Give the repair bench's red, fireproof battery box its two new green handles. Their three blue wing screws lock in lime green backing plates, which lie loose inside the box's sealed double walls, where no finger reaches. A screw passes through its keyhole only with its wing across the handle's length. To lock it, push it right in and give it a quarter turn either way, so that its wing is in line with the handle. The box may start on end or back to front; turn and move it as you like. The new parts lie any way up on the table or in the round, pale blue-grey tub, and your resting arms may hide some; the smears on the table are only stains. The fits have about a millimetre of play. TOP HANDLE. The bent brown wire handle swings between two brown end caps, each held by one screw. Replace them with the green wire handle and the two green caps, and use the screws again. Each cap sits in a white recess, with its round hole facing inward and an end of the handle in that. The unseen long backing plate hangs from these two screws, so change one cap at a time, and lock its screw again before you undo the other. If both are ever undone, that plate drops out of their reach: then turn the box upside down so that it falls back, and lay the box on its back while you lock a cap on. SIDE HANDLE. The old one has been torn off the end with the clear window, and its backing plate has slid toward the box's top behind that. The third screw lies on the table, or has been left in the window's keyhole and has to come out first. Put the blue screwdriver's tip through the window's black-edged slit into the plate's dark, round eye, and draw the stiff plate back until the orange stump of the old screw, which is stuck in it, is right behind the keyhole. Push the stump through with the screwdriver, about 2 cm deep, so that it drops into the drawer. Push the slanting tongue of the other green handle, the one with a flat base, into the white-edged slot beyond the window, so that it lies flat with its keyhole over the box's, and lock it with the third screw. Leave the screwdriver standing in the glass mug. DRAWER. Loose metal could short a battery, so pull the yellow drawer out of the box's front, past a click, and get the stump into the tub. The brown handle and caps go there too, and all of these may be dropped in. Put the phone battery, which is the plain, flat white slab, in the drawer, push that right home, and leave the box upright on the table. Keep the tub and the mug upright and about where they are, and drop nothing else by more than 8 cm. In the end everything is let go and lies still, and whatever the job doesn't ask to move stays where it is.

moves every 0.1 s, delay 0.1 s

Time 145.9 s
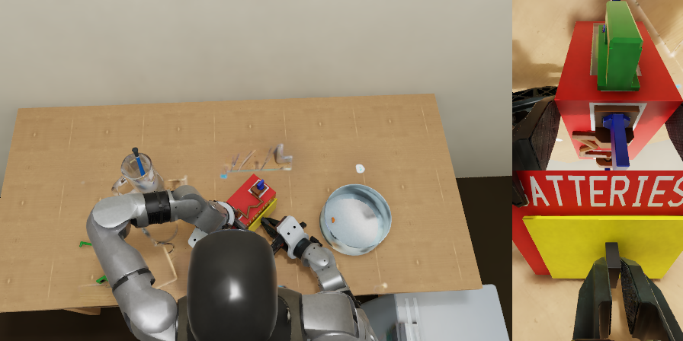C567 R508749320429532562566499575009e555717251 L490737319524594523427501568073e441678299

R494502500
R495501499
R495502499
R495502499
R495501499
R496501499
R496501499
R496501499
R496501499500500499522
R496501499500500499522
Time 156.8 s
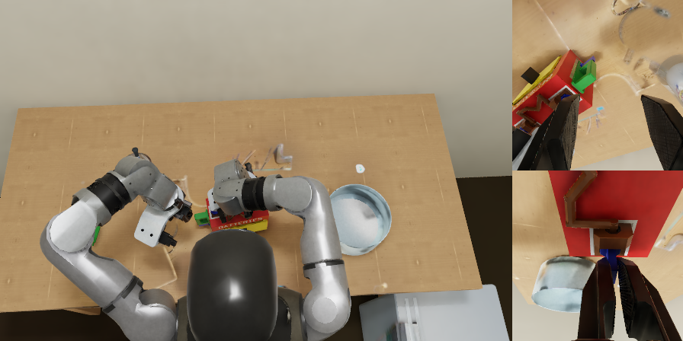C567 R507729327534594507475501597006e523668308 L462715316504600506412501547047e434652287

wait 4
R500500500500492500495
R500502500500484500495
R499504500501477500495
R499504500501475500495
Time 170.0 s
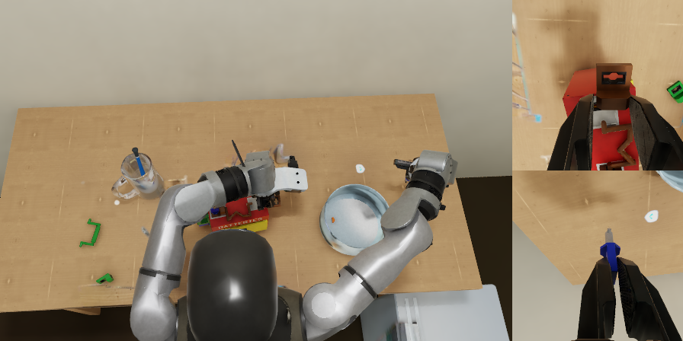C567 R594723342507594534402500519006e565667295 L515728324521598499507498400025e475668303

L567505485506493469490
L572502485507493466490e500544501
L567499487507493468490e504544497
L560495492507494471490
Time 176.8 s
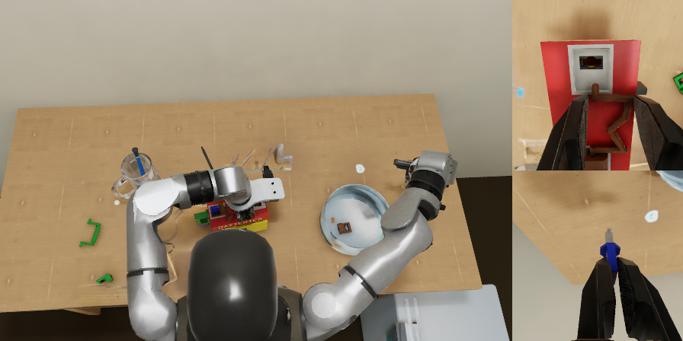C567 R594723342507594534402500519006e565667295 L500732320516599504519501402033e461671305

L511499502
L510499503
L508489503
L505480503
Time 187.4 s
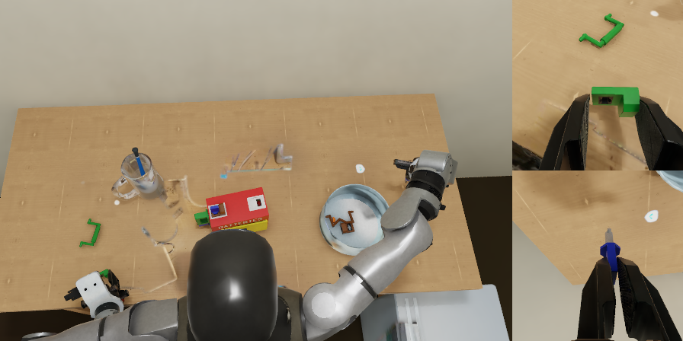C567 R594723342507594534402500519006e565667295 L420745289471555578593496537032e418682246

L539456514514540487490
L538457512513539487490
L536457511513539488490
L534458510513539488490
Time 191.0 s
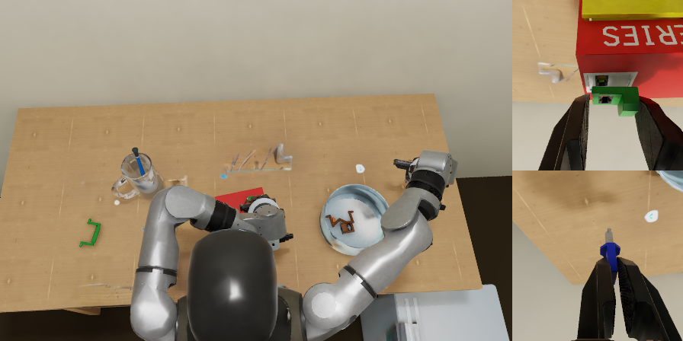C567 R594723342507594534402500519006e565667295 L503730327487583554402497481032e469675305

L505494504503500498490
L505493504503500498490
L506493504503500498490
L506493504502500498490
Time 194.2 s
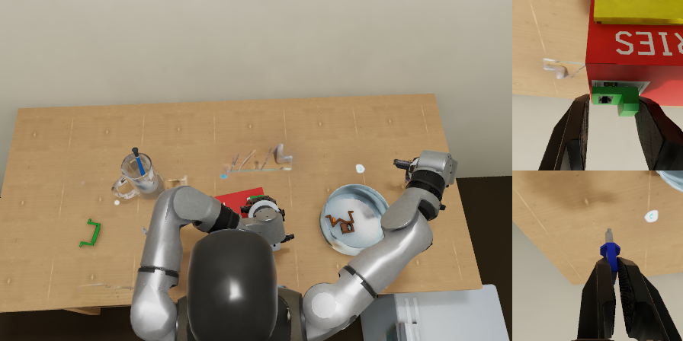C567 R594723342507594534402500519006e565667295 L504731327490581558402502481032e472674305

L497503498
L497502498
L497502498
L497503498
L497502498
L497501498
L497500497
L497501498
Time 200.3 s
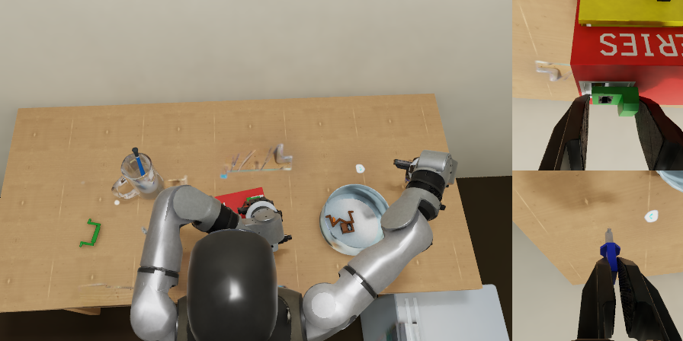C567 R594723342507594534402500519006e565667295 L503731326488582556402500479032e472672305

L503500501
L502500501
L502500500
L502500500
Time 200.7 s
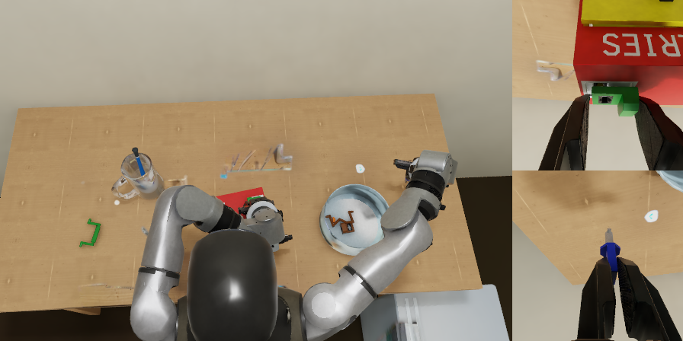C567 R594723342507594534402500519006e565667295 L503731327488582557402500479032e473671304

L502500500
L502500501
L502500500
L502500500
L503497500
L503495501
L503493501
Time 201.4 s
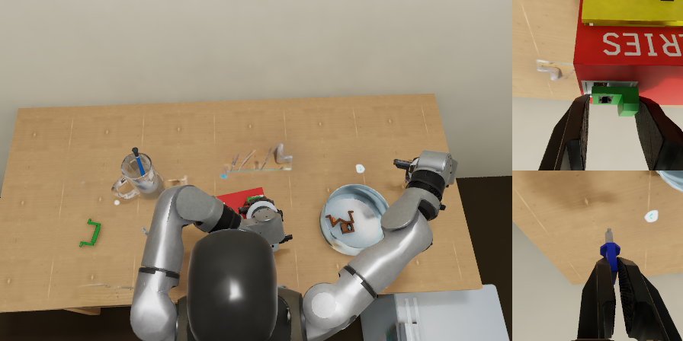C567 R594723342507594534402500519006e565667295 L503731326488582557402500479032e473671304

L504491501
L504492502
L503494501
L503495502
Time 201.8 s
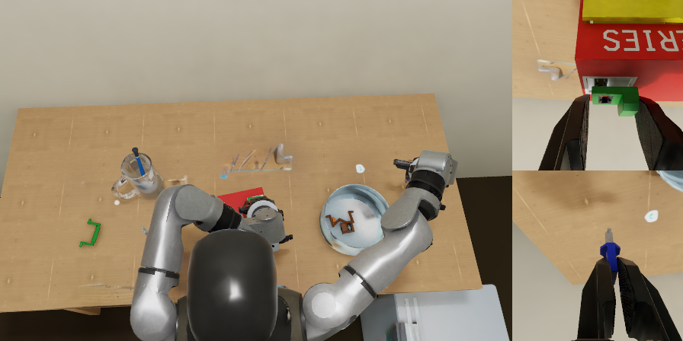C567 R594723342507594534402500519006e565667295 L503730326488582556402500479032e473670304

L503495502
L503495502
L503496502
L502497502
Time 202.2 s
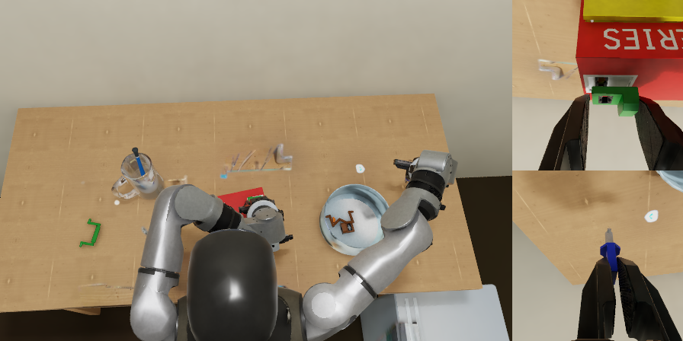C567 R594723342507594534402500519006e565667295 L503729326488582556402500480032e473670304

L502498501
L501498501
hold
hold
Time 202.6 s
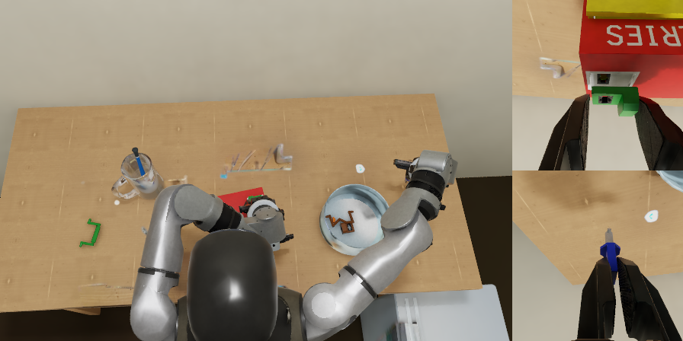C567 R594723342507594534402500519006e565667295 L504729327489582557402501480032e473670304

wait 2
L501502500
L501504500
L500506500
L499507501
L499506501
L500504501
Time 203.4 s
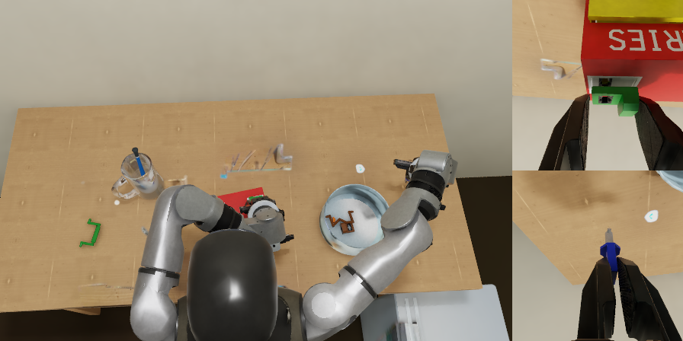C567 R594723342507594534402500519006e565667295 L504730327489582557402501480032e473670304

L499502500
L499502500
L499502499
L499502499
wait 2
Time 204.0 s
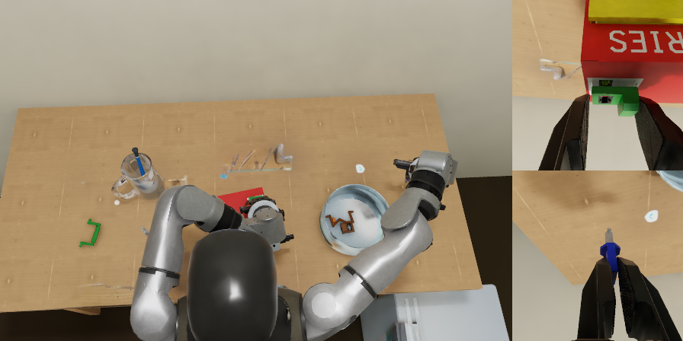C567 R594723342507594534402500519006e565667295 L504731327489581557402501480032e473671304

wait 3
L500501500
L500501501
hold
hold
L500500501500500500514
L500500501500500500513
L500500500500500500511
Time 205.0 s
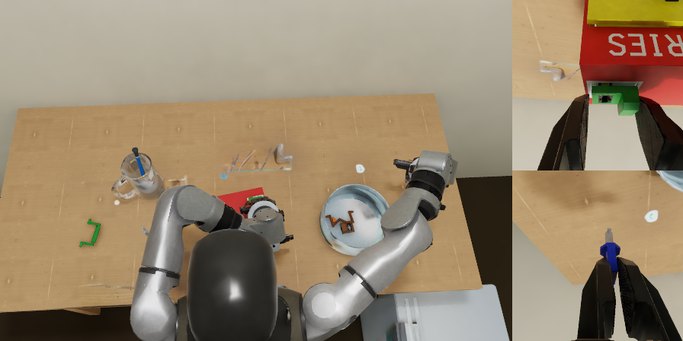C567 R594723342507594534402500519006e565667295 L504731327489582557402501480042e473671304

hold
hold
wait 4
R490499499
R481498498500498500495
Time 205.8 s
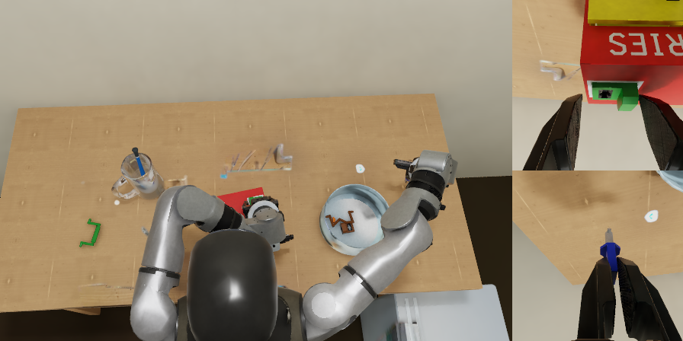C567 R594722342508594534402502520006e566665293 L504731327489582557402501480044e473670304

R457498495500493501495 L500491500
R440500493499490500495 L500481500
R424498492500488501495 L492475497498498499500
R414498492499486501495 L484476494495496498500
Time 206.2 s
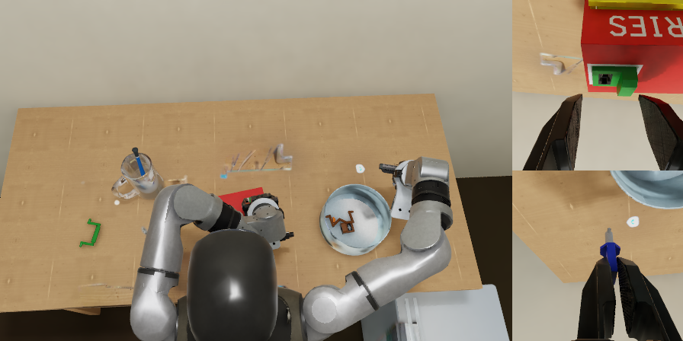C567 R579721338507593535401503513006e570660286 L503726327489581557402501479044e469667304

R412495491500486502495 L465480488490492496500
R413494490500487502495 L451483484486489494500
R414493490500488502495 L438486479483487493500e430482484
R414492489500488501495e489503521 L435488475481487492500e426485470
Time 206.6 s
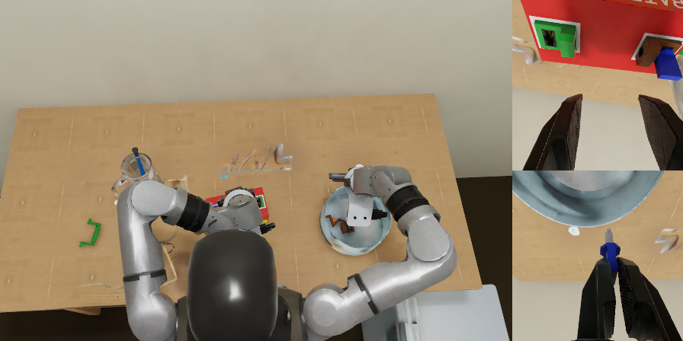C567 R551720334502594535400503498006e569658286 L484719325486589544408505462044e452661300

R416491489501489502495e484505526 L434488474481487492500
R417489490502489503495 L436488474481488492500
R424487492503489503495 L443489477482490493500
R434490490501491502495 L448489480483491493500
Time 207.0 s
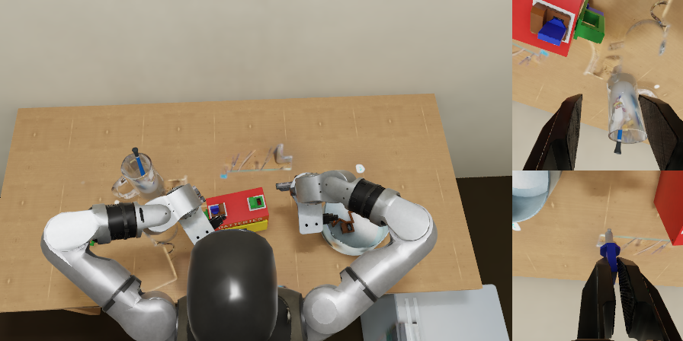C567 R523719330497594535402504483006e561659295 L459714316489597523418505442044e429659284

R447493492501494502495 L458491485486492495500
R455495494501495502495 L465492488488494495500
R472503497501497502495e485510513 L477495491492497496500
R485509499e493514509 L483495494494497497500
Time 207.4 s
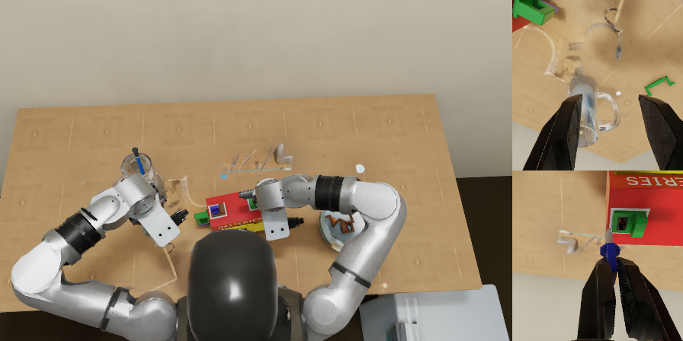C567 R508719326495594534403504476006e552659302 L444711312493599509425501434044e422660272

R493508501 L494498496496499498500
R494503503503499502495 L499499498
R494500501
R494499500
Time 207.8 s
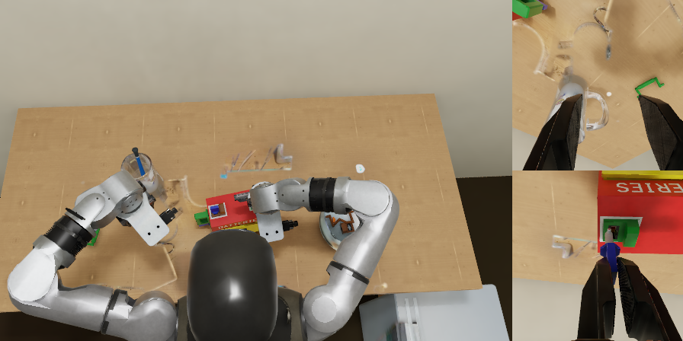C567 R508722327495594534403504477006e551662303 L443711311494600507426500433044e421661270

R495498499
R495498498
R495498499
R495498499
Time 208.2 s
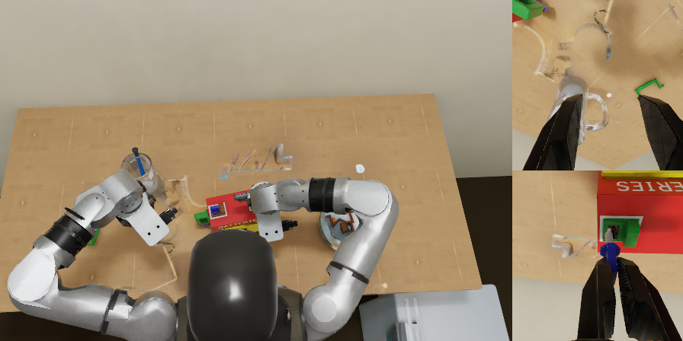C567 R508722327495594535403504477006e551663304 L443711311495600506426500433044e421661270

R495497499
R497498499
R498499499
hold
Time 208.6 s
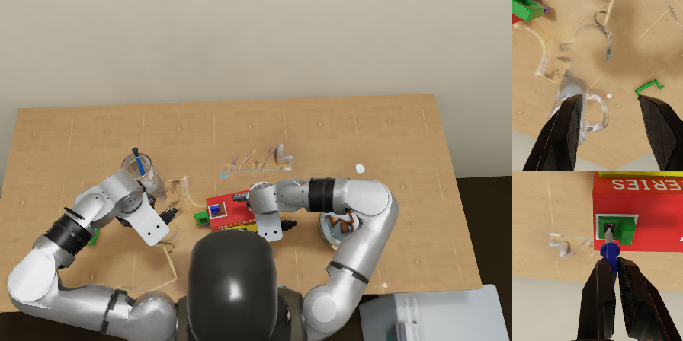C567 R507722327494593535403503476006e551663304 L443711311495600506426500433044e421661270

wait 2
R500501502
R499502503499501502495
R499504503
R500504503
R501503503
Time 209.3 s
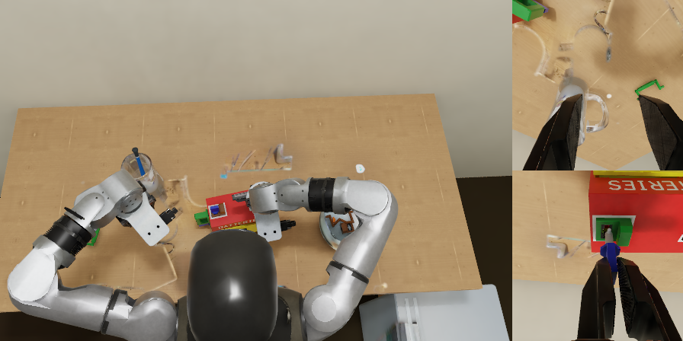C567 R506723327492594534403501476006e551663304 L443711311495600506426500433044e421661270

R501502502
R501501501
hold
hold
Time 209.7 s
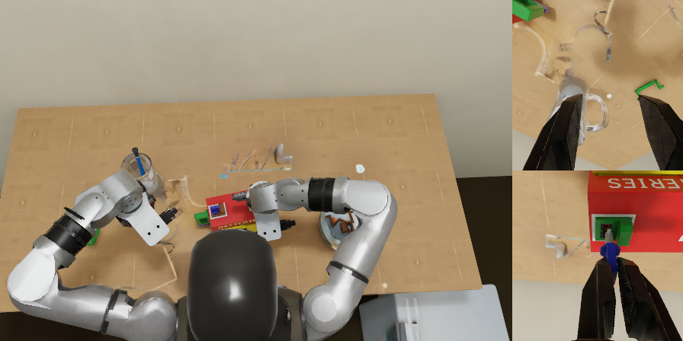C567 R506723327492594534403501476006e551664304 L443711311495600506426500433044e421661270

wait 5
R501500501
R501501502
R501502502
R501504501
R500504500
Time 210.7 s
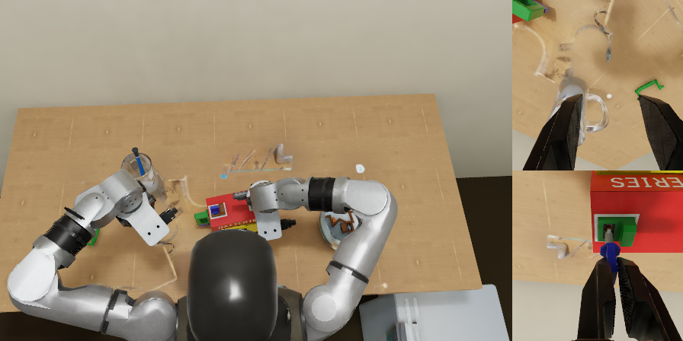C567 R507724328493594534403501477006e551664304 L443711311495600506426500433044e421661270

R500504500
R500504500
R500504500
R500504499
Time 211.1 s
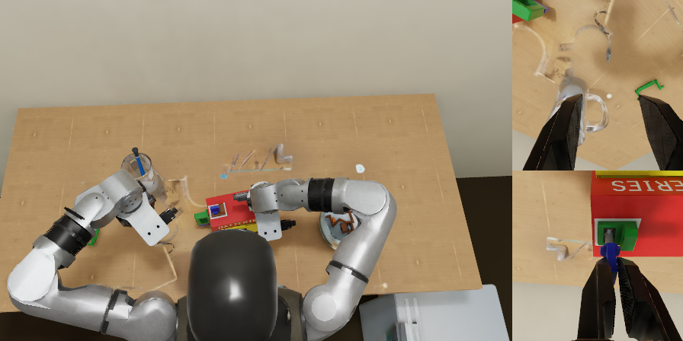C567 R507725328492594534403501477006e551665304 L443711311495600506426500433044e421661270

R500505499
R500505499
R500504499
R500504499
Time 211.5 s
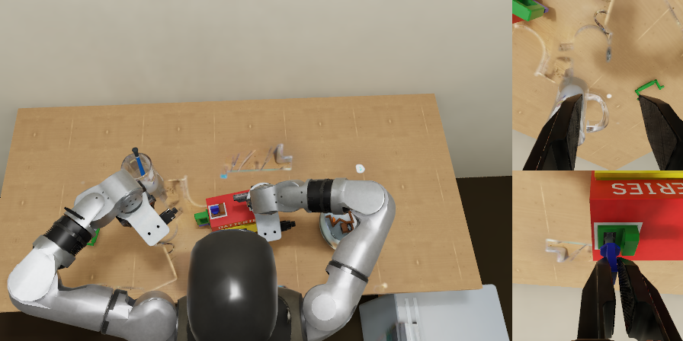C567 R506727328492594534403500477006e551666304 L443711311495600506426500433044e421661270

R500505500
R500505500
R500505500
R500504500
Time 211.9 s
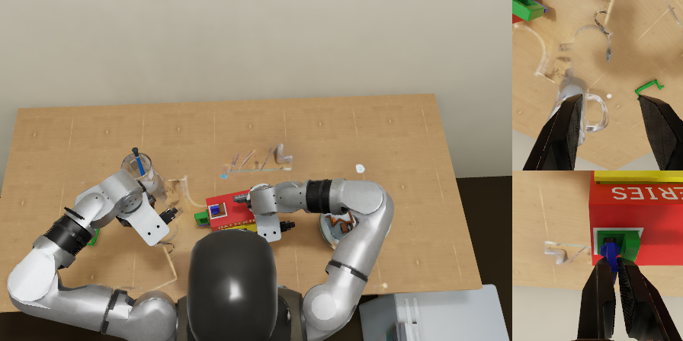C567 R506728328492594534403501477006e550666305 L443711311495600506426500433044e421661270

R500504500
R500502500
hold
hold
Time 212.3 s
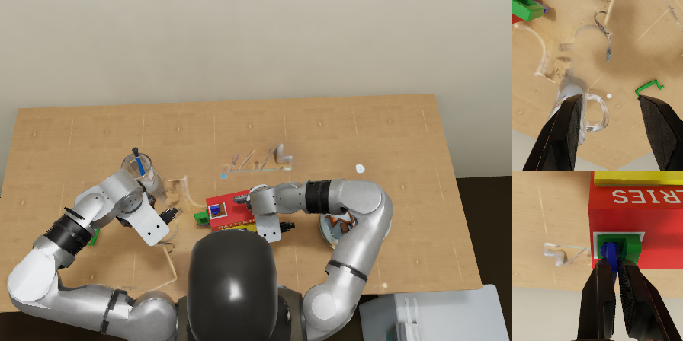C567 R506729328492594534403501477006e550667305 L443711311495600506426500433044e421661270

hold
R500501500501508501495
R500502500501516501495
R500502500500522500495
R501502500499524500495
R501501500499525501495
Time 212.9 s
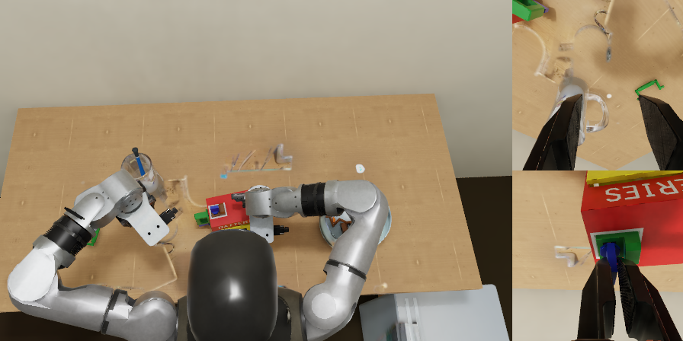C567 R506729328501593536400502497006e548669306 L443711311495600506426500433044e421661270

R501501500499525502495
R501500499500525501495
R501500499500525501495
R501500500500525501495
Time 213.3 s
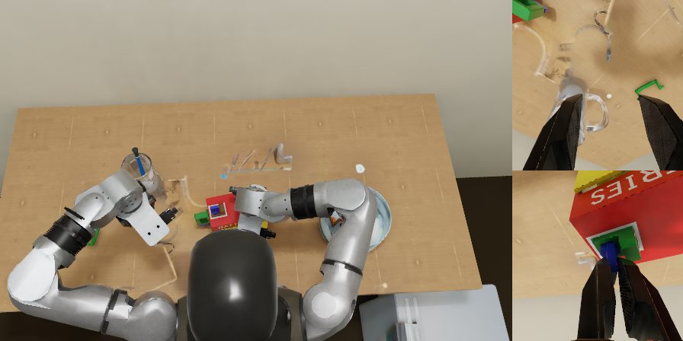C567 R507729328511593535403502526006e543672308 L443711311495600506426500433044e421661270

R501499501500524501495
R501499501500524501495
R501500501500524501495
R501500501500525501495e482494502
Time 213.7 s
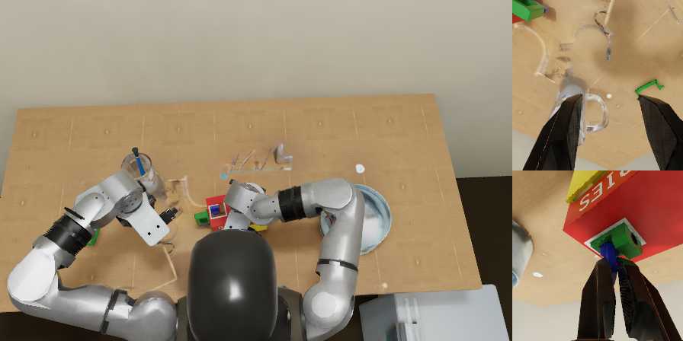C567 R507729328521593530415502552006e538673309 L443711311495600506426500433044e421661270

R501500501500525501495e481491502
R501500501501524501495
R502502501501524501495
R502501501501524500495
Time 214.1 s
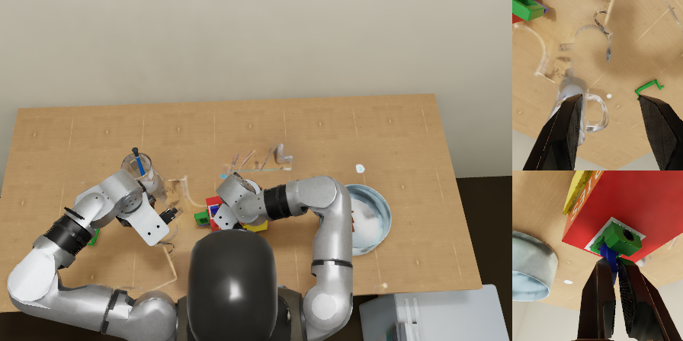C567 R507729327528593523433502574006e532672309 L443711311495600506426500433044e421661270

R502501502500524500495
R502500501500524501495e484496499
R501500501500524501495e484494499
R502500501501524500495
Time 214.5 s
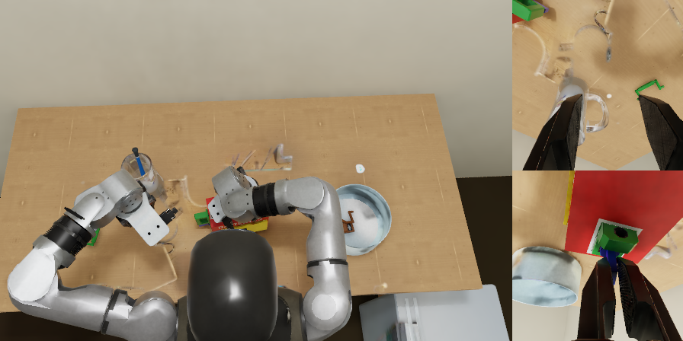C567 R507729327534593514457502590006e527672309 L443711311495600506426500433044e421661270

R502500502501524500495
R501500502501515500495
R501500502501508500495
R501500502
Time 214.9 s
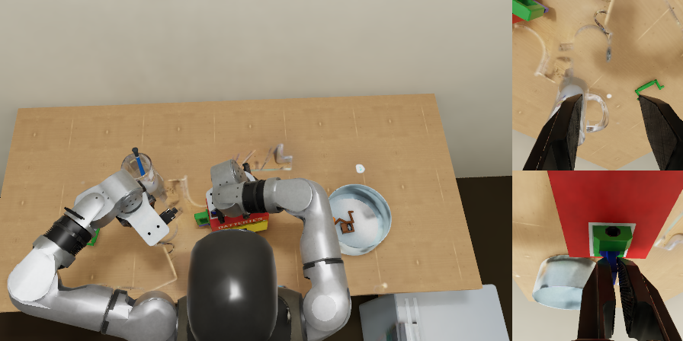C567 R507729327536593507476502597006e523672308 L443711311495600506426500433044e421661270

R501500502
R500500500
hold
hold
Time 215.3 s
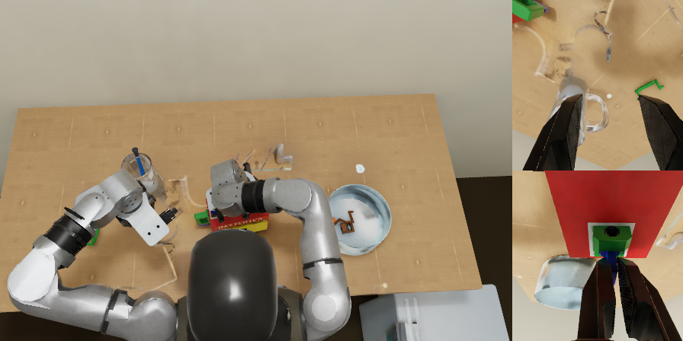C567 R507729327536593507477501597006e523672308 L443711311495600506426500433044e421661270

hold
hold
hold
hold
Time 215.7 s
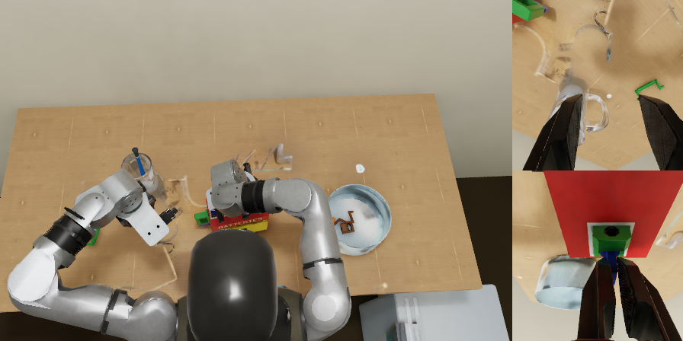C567 R507729327536593508477501597006e523672308 L443711311495600506426500433044e421661270

hold
R500500500499499500514
R500500500499500500511
R500500500499500500508
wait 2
